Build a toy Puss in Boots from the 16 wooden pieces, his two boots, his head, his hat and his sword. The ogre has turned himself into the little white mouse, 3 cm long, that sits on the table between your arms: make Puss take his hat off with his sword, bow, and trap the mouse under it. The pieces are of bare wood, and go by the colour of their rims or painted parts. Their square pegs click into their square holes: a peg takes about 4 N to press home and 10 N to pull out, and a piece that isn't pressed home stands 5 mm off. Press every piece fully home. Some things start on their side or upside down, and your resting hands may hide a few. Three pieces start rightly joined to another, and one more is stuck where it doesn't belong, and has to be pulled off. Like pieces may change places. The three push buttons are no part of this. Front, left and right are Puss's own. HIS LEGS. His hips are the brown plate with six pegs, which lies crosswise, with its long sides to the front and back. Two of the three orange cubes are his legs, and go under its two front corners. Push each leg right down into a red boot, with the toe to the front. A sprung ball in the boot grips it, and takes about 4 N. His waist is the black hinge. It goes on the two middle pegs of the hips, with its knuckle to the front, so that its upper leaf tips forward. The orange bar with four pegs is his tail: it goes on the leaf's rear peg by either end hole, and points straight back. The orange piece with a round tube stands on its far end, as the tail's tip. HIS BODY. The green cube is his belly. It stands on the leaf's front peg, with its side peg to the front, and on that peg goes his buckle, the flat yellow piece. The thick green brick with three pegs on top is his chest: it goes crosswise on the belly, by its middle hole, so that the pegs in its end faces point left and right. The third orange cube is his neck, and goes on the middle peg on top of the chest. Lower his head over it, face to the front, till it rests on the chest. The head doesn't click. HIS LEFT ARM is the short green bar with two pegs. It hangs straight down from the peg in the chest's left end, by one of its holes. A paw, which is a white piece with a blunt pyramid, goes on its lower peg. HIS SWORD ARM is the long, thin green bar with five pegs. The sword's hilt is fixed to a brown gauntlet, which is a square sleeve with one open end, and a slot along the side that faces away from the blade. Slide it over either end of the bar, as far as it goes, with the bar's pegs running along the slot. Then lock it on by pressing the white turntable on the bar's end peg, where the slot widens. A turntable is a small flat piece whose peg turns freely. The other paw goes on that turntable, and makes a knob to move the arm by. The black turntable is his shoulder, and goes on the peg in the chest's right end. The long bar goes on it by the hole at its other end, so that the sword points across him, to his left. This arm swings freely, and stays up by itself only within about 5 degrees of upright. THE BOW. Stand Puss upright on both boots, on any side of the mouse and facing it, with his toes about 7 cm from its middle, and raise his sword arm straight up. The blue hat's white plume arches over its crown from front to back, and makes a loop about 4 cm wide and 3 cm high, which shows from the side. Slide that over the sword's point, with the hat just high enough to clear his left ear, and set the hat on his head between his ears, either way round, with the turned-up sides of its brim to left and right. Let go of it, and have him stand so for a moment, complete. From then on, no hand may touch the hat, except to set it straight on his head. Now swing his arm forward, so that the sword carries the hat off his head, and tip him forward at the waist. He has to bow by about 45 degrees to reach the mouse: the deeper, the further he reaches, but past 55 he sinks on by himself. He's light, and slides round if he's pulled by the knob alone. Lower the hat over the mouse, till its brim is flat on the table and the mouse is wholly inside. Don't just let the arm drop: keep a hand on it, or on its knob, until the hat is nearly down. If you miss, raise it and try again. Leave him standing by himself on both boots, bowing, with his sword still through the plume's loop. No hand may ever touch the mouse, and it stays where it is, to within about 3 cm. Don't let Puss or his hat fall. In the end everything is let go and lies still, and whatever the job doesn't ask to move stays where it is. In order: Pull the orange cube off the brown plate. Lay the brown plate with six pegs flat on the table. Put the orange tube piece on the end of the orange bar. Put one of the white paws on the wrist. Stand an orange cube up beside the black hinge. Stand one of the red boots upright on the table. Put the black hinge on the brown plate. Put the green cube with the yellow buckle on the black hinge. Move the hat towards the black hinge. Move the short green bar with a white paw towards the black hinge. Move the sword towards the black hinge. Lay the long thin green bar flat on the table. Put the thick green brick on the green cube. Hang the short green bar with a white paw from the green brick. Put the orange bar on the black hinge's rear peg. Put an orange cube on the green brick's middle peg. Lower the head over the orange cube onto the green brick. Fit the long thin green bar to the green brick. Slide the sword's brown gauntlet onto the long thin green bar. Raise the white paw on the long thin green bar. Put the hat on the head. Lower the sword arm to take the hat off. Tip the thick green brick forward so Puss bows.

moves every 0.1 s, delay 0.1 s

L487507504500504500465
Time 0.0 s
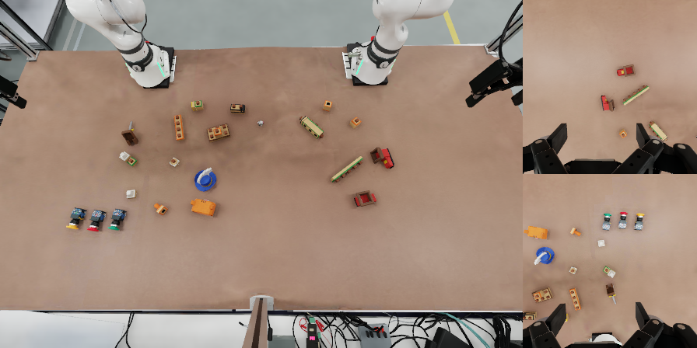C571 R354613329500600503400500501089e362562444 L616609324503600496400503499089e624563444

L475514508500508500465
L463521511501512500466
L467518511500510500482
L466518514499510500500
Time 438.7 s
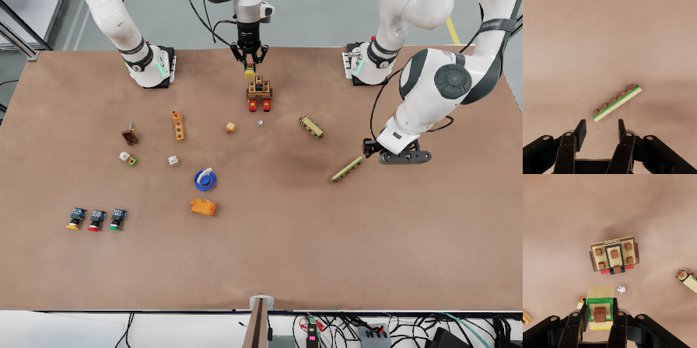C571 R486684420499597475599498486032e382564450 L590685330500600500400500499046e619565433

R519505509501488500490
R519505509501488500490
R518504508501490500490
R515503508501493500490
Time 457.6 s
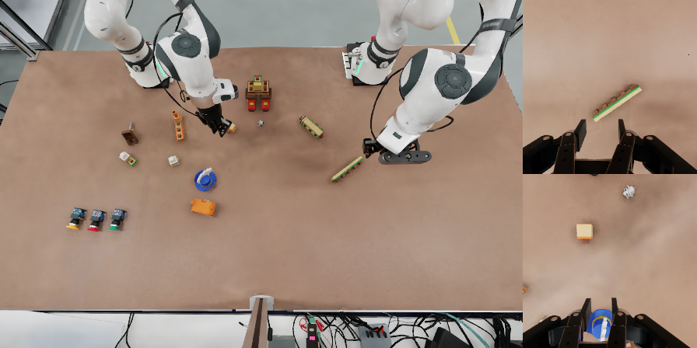C571 R455696355503600491587493451031e390568440 L590685330499600500400499499046e619565433

R481511466503507500500
R485509474502505501500
R484510473503505501500
R485511473504506500500
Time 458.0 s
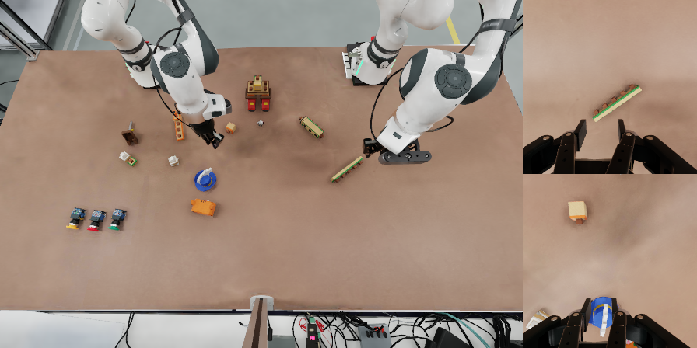C571 R450699345504600492584493446031e395571436 L590685330499600500400499499046e619565433

R483511471505507500500
R484509475504506501500
R487509479504506501500
R491509485504505501500
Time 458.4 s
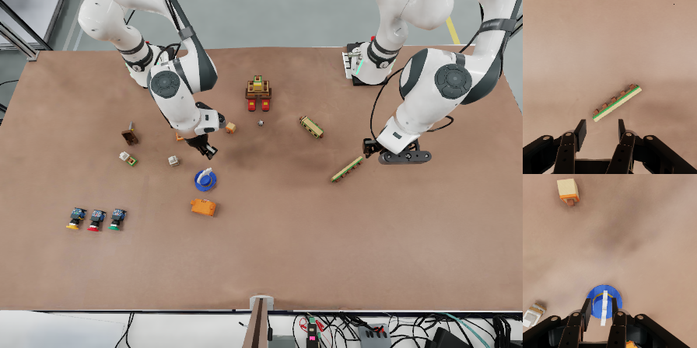C571 R445702336504600494580493440031e399574432 L590685330499600500400499499046e619565433

R494509488504505500500
R494507490504505500500
R494506492504504500500
R495504494504503501500
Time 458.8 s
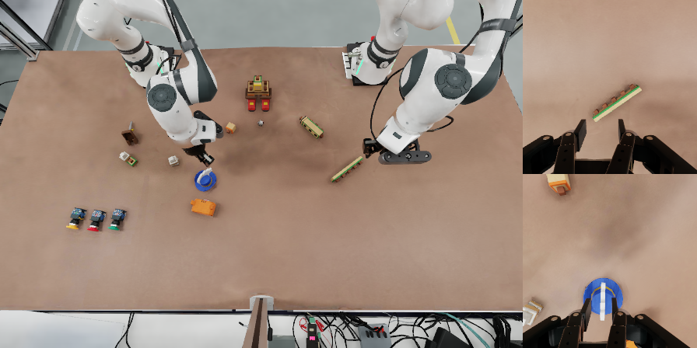C571 R443706332504600496576494436031e403577429 L590685330499600500400499499046e619565433

R496502495504503500500
R496501496503503500500e499503492
R496501496503502500500
R496501497503502500500
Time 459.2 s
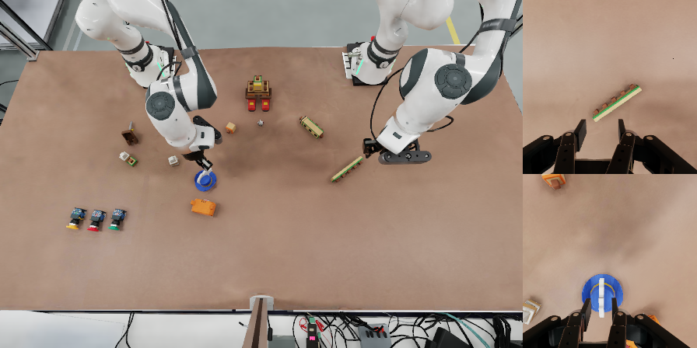C571 R442707329504600497575495434031e404579427 L590685330499600500400499499046e619565433

R497499499503502500500
R498498501503501500500
R500497503
R500497504
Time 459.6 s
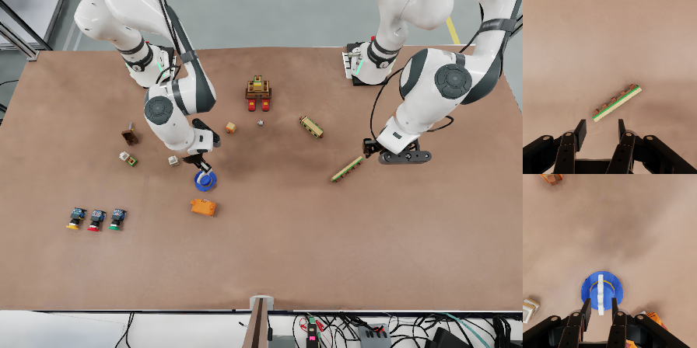C571 R441708328504600498574495433031e404580425 L590685330499600500400499499046e619565433

R500496504
R499496504
R499496503
R499497502
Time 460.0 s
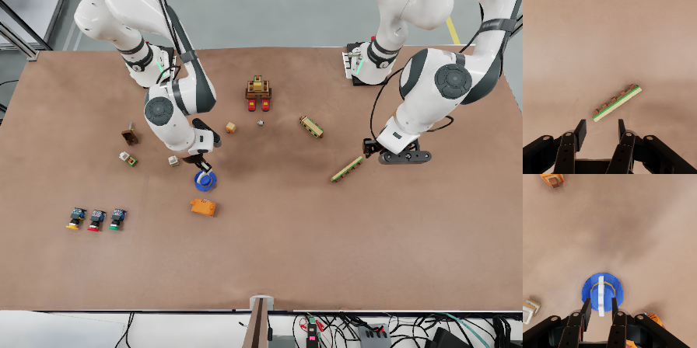C571 R441708328504600499574497433031e404580425 L590685330499600500400499499046e619565433

R499498502
R499498501
R499498501
R499498501
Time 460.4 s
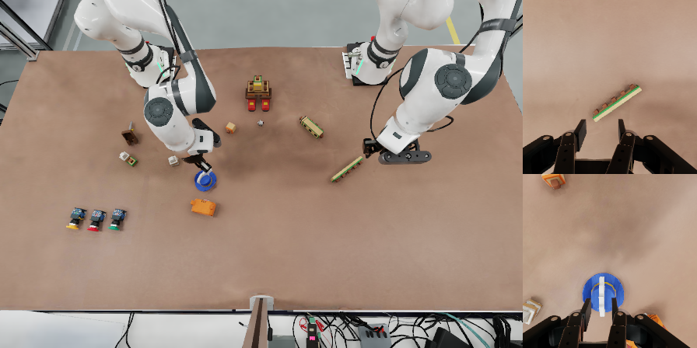C571 R441707328504600500574497433031e404580425 L590685330499600500400499499046e619565433

R499498501
R499498501
R499498501
R500498501
R500498502
R500499502
R500499502
R500499502
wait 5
R499516501
R498531501
R499535499
R500539495
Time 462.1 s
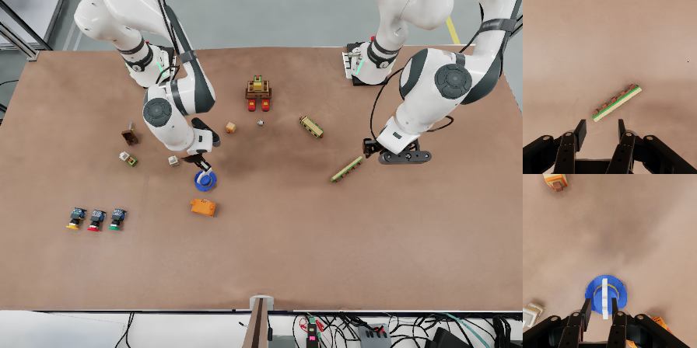C571 R441710331505600502574498432031e405580425 L590685330499600500400499499046e619565433

R501540490497499501500
R501536488497499501500
R501531488497499501500
R501523488
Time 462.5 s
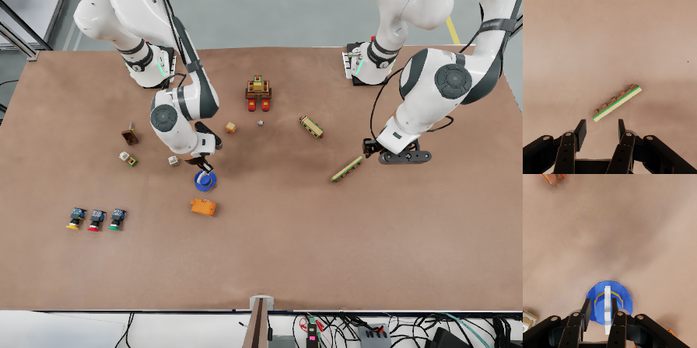C571 R440718331504600501574498433031e407583423 L590685330499600500400499499046e619565433

R502518488
R503514488
R503512488
R503511488
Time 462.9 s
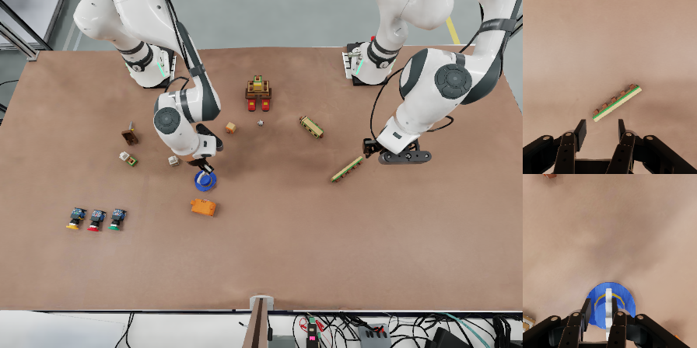C571 R440720332503600501574498433031e409584423 L590685330499600500400499499046e619565433

R503511488
R503511488498500499470
R502511489498500500470
R501508491499500500472
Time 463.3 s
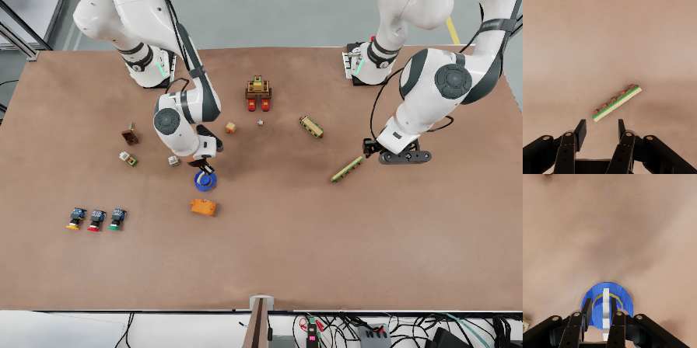C571 R441722330504600500574497433013e409585422 L590685330499600500400499499046e619565433

R501505494499500501487
R500504498500500501492
R499504500500500501492
R499504501500500501492
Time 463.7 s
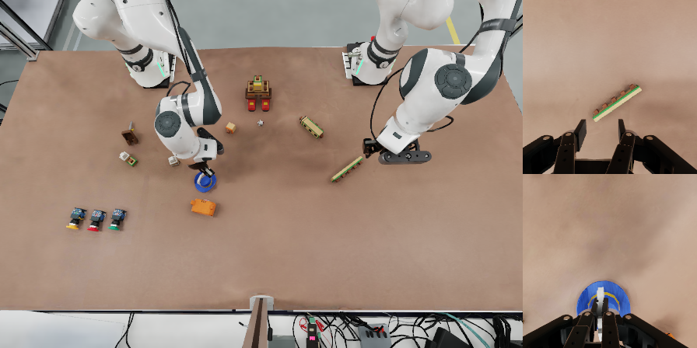C571 R441722328504600499574496433009e409586421 L590685330499600500400499499046e619565433

R499504501
R499504501
R499504501
R499504501
R499498501
R499492501
R499468501
R499444501
R497446504e473472515
R498455510e474474513
R496471515503501500492
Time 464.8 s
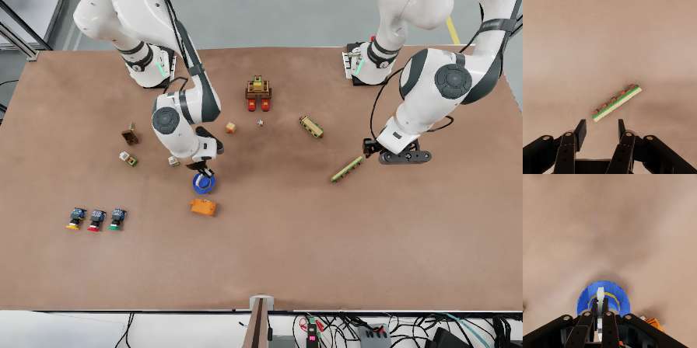C571 R443712325504600496575495434009e408584422 L590685330499600500400499499046e619565433

R493483516503501500492
R490490515503502501492
R490491515503502501492
R493490513
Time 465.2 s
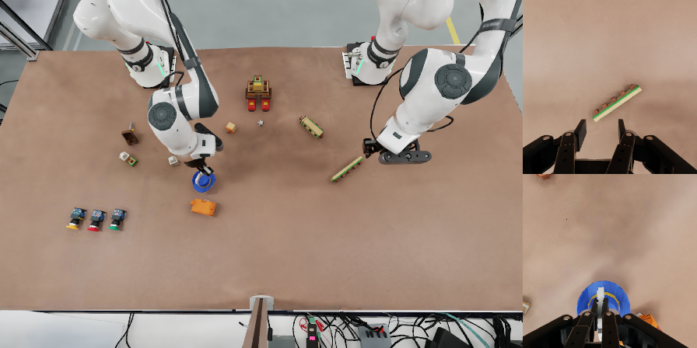C571 R442711326503600498574496433009e405581423 L590685330499600500400499499046e619565433

R497489510
R500490506
R501494503
hold
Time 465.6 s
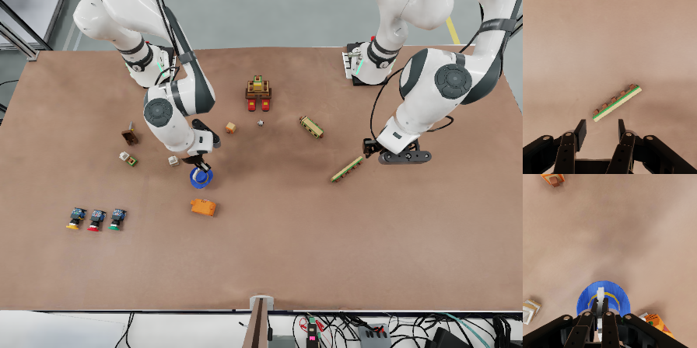C571 R441708329505600500574496433009e403579424 L590685330499600500400499499046e619565433

R500503499
R500504498
R501504498
R501503497
